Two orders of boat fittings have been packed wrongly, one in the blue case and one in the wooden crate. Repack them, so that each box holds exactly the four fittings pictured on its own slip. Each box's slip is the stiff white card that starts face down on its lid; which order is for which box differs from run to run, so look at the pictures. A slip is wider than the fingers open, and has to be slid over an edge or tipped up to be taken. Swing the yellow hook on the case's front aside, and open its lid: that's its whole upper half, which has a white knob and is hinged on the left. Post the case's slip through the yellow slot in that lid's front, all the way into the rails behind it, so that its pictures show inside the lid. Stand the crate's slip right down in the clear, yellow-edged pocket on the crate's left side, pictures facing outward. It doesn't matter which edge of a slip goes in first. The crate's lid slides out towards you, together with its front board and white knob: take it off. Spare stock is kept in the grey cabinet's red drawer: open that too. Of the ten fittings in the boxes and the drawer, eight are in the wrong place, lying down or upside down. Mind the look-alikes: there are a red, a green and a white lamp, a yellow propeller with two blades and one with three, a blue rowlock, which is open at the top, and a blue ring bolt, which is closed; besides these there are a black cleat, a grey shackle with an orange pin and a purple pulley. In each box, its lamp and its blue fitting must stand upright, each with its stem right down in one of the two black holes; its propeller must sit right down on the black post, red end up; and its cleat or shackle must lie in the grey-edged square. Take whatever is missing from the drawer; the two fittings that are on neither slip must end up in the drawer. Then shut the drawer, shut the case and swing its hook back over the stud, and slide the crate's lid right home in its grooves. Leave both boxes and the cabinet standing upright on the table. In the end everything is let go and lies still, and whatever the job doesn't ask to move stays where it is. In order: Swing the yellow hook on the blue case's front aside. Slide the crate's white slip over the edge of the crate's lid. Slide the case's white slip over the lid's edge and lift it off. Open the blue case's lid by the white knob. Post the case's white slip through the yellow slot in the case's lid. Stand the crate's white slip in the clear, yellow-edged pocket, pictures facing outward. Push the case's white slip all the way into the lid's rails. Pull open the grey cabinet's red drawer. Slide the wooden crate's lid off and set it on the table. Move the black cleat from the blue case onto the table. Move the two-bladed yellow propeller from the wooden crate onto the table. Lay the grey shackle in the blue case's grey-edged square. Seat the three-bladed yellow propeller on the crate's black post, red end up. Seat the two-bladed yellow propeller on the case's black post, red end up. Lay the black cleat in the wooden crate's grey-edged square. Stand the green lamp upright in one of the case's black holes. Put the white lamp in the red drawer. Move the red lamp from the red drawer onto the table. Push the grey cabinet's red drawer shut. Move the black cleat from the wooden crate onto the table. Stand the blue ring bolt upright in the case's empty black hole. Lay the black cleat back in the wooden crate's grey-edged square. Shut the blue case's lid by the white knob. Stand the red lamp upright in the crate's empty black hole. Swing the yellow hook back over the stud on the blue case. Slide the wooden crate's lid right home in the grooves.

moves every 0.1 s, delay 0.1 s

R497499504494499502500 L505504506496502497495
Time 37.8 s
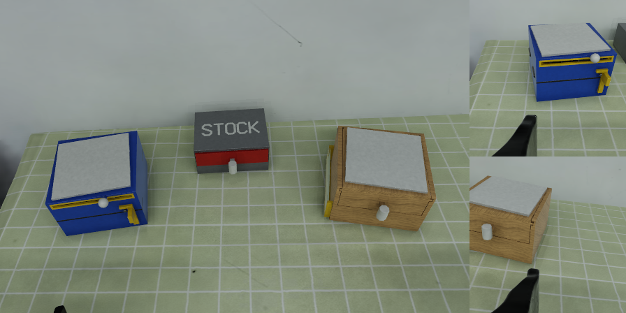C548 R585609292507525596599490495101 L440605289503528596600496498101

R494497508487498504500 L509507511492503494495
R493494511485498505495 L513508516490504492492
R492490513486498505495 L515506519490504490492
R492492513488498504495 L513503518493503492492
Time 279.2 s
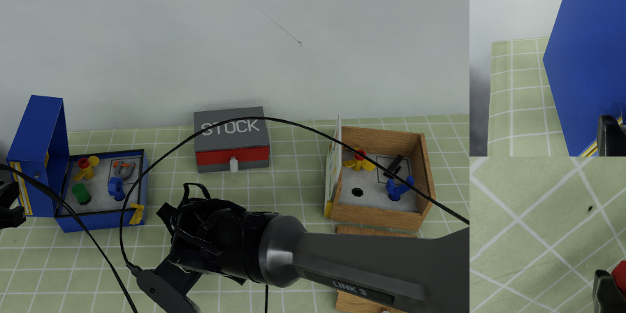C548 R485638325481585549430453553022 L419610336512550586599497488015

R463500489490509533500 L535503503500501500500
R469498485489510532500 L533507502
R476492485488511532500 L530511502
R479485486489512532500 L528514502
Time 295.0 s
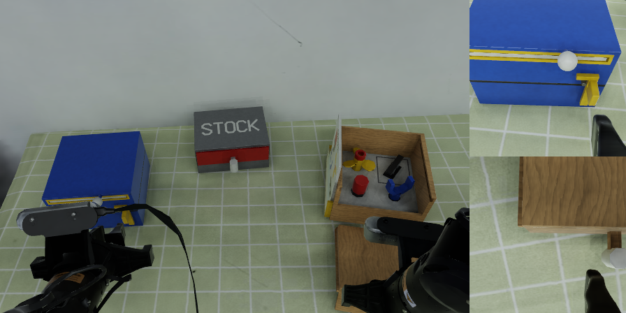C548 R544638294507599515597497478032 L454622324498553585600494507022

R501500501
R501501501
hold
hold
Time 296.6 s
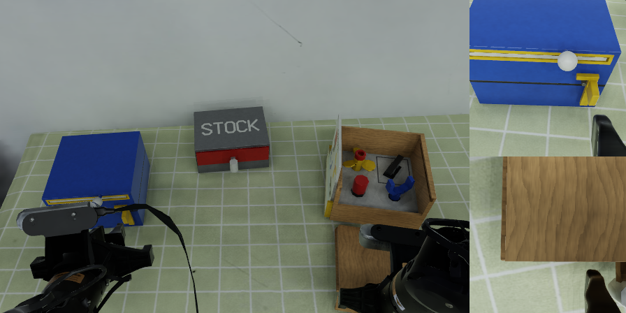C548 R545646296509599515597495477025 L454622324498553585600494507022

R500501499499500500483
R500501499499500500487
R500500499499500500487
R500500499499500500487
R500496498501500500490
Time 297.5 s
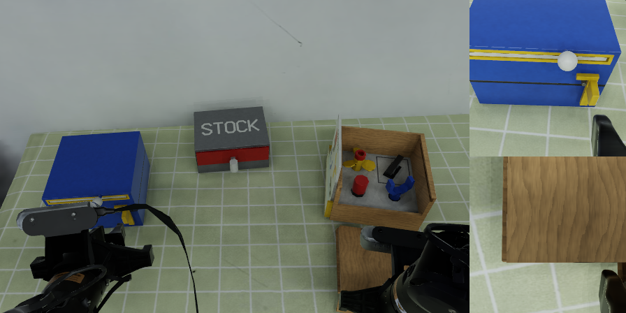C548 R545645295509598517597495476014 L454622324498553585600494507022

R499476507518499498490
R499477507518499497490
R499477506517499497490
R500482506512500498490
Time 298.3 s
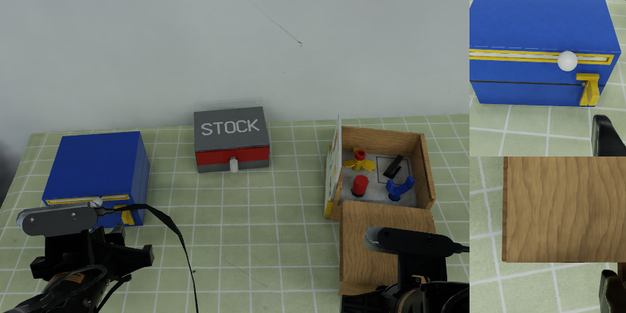C548 R545638297514591538597495476014 L454622324498553585600494507022

R500492503503500501490
R499494502
R499496501
R500498501
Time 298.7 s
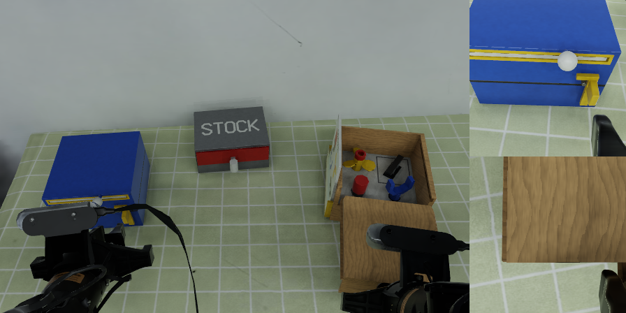C548 R545636298513591540597496476014 L454622324498553585600494507022

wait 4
R500499505501500500490
R500498510502500500490
R500498509
R498499506
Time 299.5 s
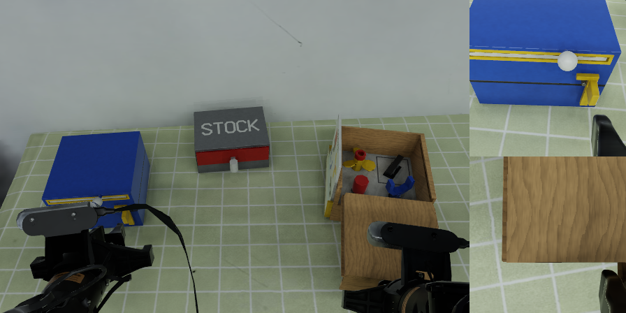C548 R546636299514590542597496477014 L454622324498553585600494507022

R496500504
R496500503
R496499505
R497498507
R497499507
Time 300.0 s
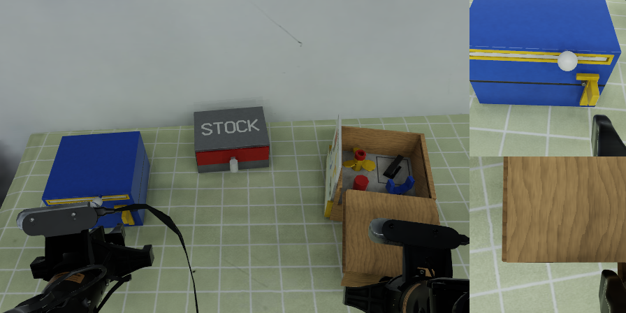C548 R546635300514590542597496476014 L454622324498553585600494507022

R497500507
R497501506
R496501506
R496502505
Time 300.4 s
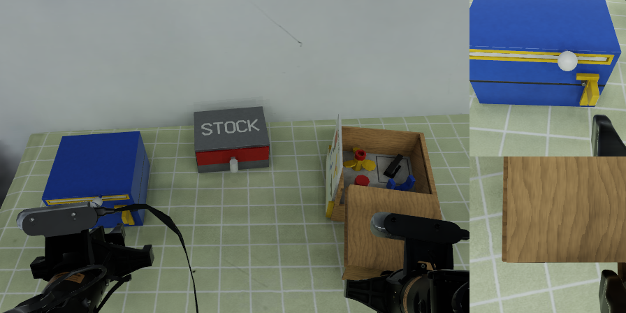C548 R547635302514589542597497475014 L454622324498553585600494507022

R496502505
R496503505
R496504505
R496504505
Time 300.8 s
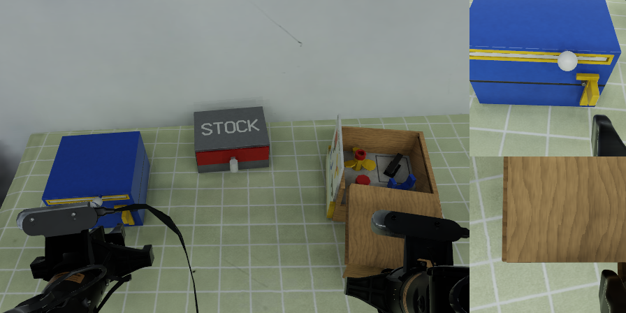C548 R547635302515590542597496474014 L454622324498553585600494507022

R496504505
R496504505
R496504506
R496502506
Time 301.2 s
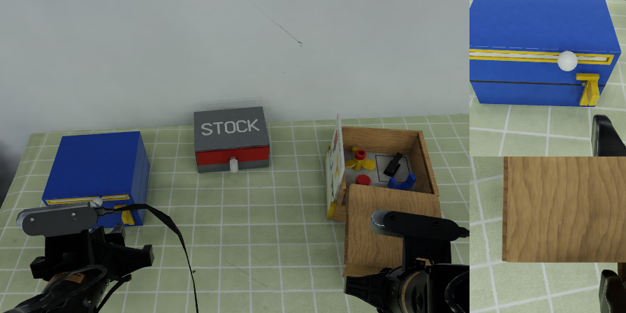C548 R547636303515590542597496474014 L454622324498553585600494507022

R496501506
R496499507
R496497507
R496497507
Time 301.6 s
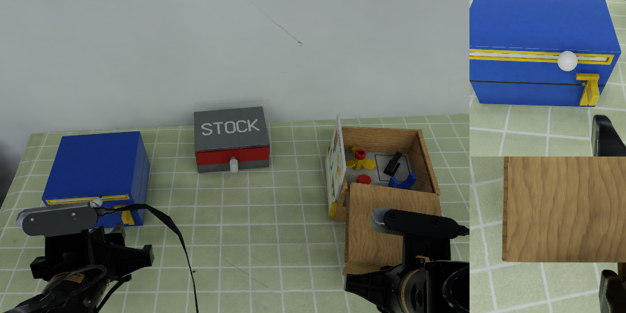C548 R547636304515590542597496474014 L454622324498553585600494507022

R496499506
R496500504
R495500504
R495500503
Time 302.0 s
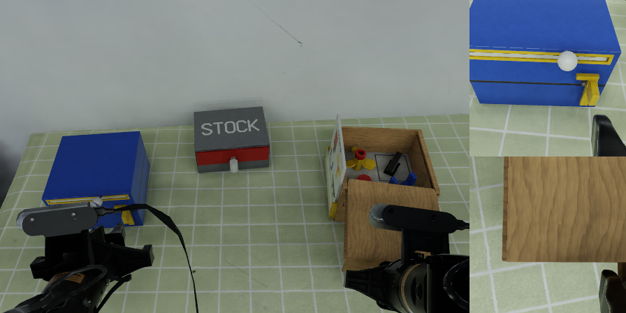C548 R547636305514590542597496475014 L454622324498553585600494507022

R495500503
R495500503
R495500503
R496500502
R497500501
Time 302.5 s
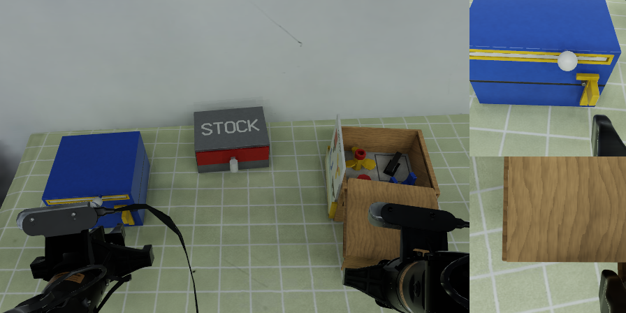C548 R547636306514590542597496475014 L454622324498553585600494507022

R497500500
R498500500
hold
hold
hold
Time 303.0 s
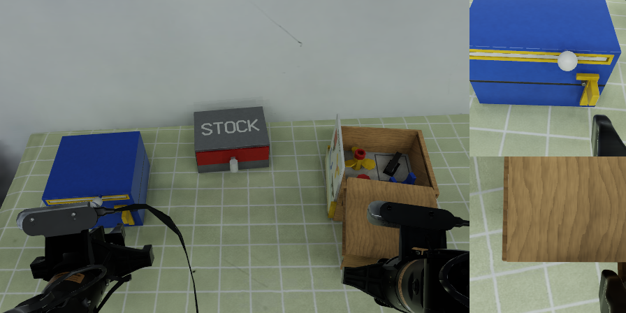C548 R547636306514590542597496475014 L454622324498553585600494507022

R502501501500498500509
R505500502500496500500
R507500503500495500500
R510501502500495500500
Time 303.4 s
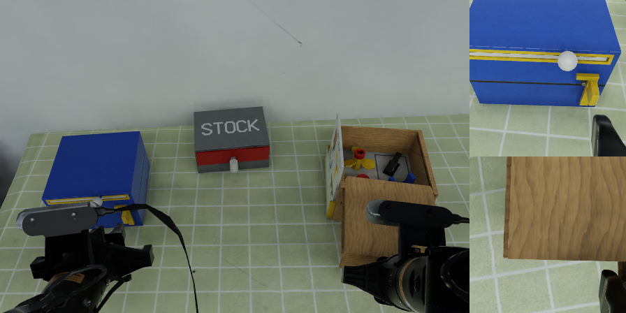C548 R547636307513590542598496478014 L454622324498553585600494507022

R511501504500496500500
R511500507
R511500518
R510499527
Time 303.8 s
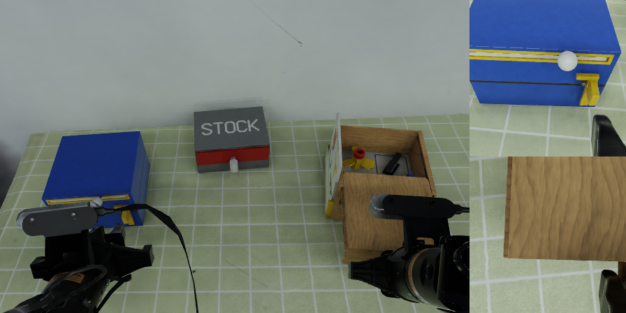C548 R549636310510589544599496485014 L454622324498553585600494507022

R509499534
R508500536
R508501537
R508501536
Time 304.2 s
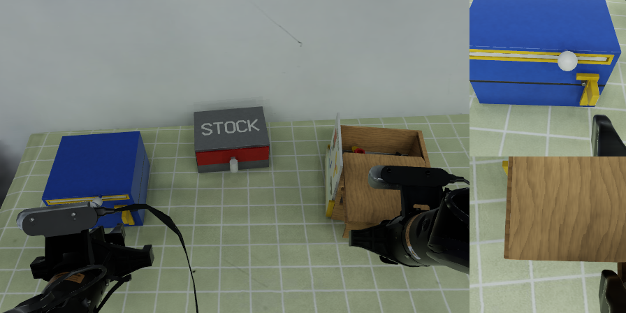C548 R550635320510589544599497485014 L454622324498553585600494507022

R507501531
R506501525
R505502519
R505502515
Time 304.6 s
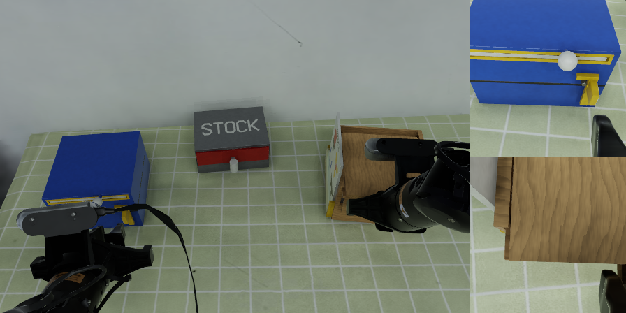C548 R552635332510589544599496485014 L454622324498553585600494507022

R504502508
R503502502
R503502499
R503502499
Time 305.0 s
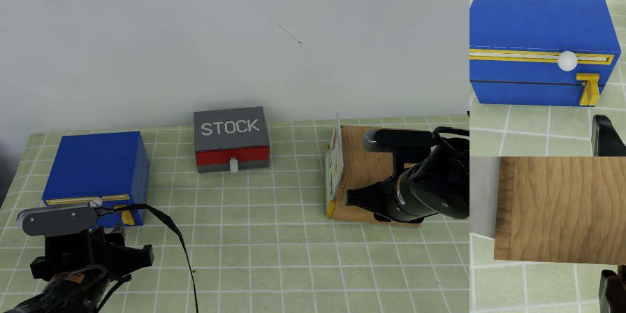C548 R552635335510590543599497485014 L454622324498553585600494507022

R503502499
R503502499
R503502499
R503502499
R503502499
R503502499
R503502499
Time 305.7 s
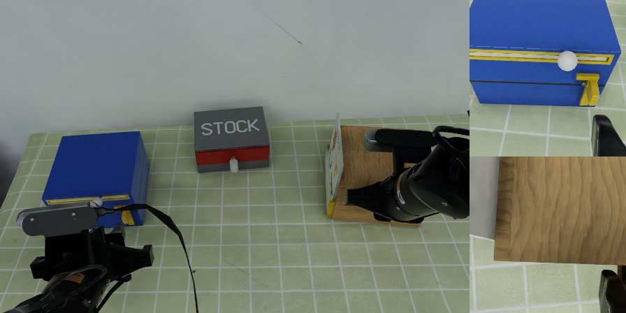C548 R552635335509590543599497485014 L454622324498553585600494507022

R503502499
R503502499
R502502499
R502501499
R502501499
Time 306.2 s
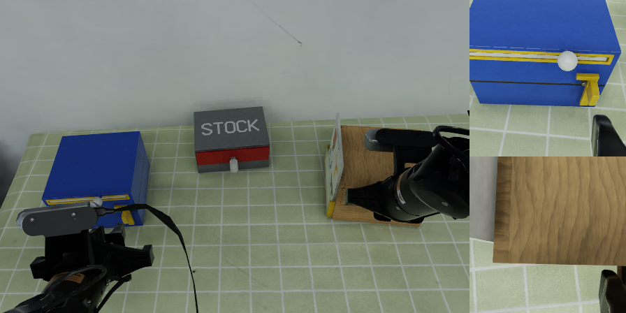C548 R552635335509590543599497484014 L454622324498553585600494507022

R502501499
R502501499
R501501499
R501501499
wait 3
R501501500500500499516
R501501500500500500516
R497488493501499500509
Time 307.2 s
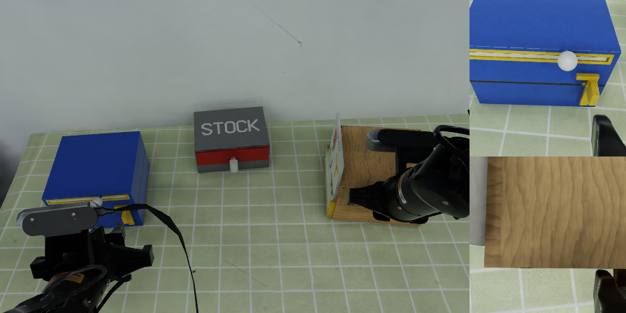C548 R553636336510590543598497483021 L454622324498553585600494507022

R493474487
R494461483
R493453481
R492454483
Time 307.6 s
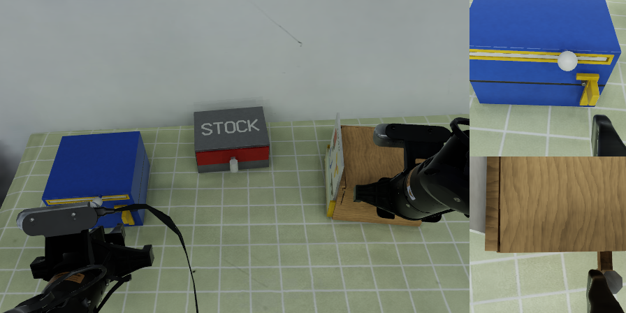C548 R555630332512590542598496481030 L454622324498553585600494507022

R491454487501498502500
R491467492502498502500
R492480496502497502500
R492489498502497502500
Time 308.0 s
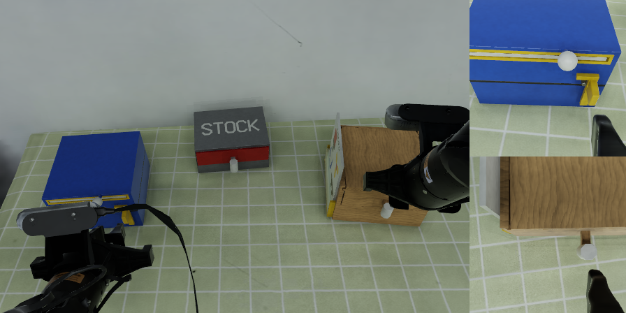C548 R555619329513590541598495481030 L454622324498553585600494507022

R492491499502498502500
R492491500502498502500
R492491500502498502500
R493492500502498502500
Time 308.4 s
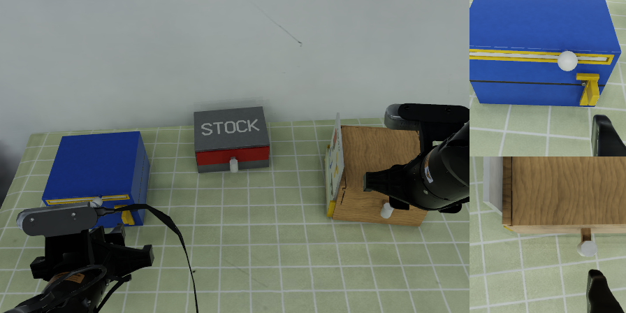C548 R554618328512590541598495482030 L454622324498553585600494507022

R496494500
R498497500
hold
hold
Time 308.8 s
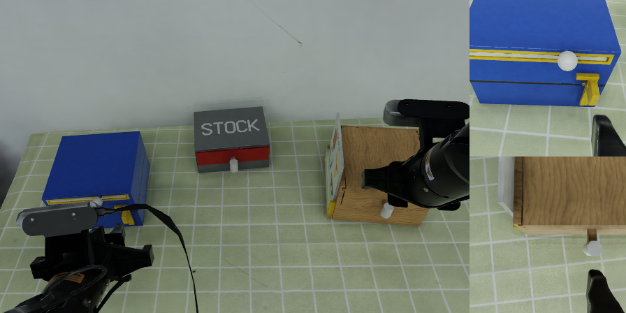C548 R553617328510590542598497483030 L454622324498553585600494507022

hold
hold
hold
hold
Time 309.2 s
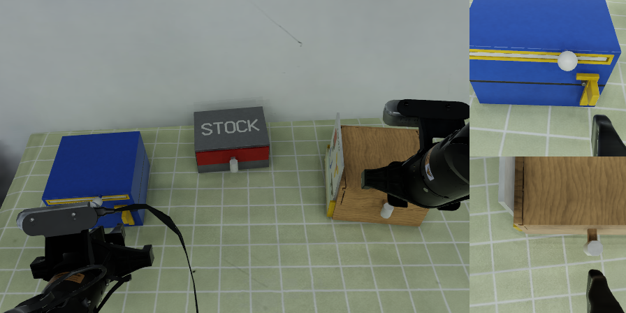C548 R553617328510590542599497483030 L454622324498553585600494507022

hold
hold
hold
hold
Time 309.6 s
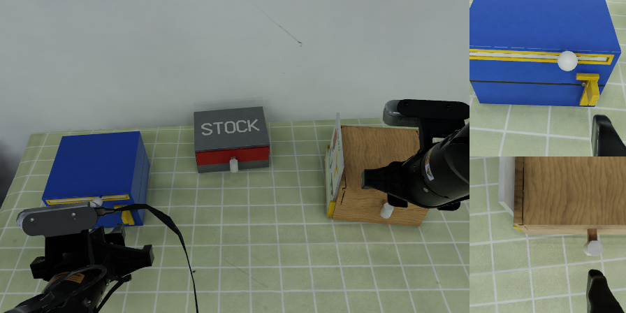C548 R553617328510590542599497483030 L454622324498553585600494507022

hold
hold
hold
hold
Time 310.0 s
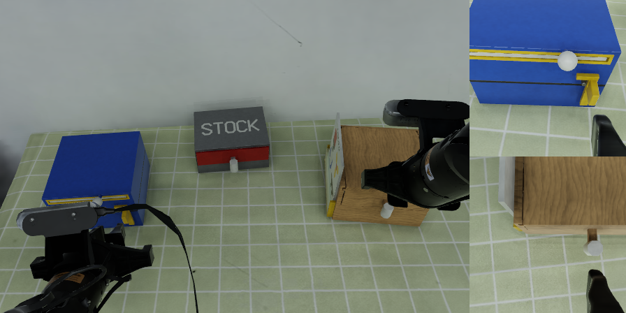C548 R553617328510590542599497483030 L454622324498553585600494507022

done
